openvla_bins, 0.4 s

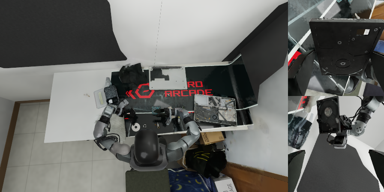R 84 124 993, -100 7 -1, 2 20 -98, 81. L -94 136 1009, 78 31 54, 43 37 -82, 70. Camera 1096, -1 -31 -95

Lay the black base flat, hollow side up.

105 130 128 128 129 130 254 176 116 119 107 196 101 180
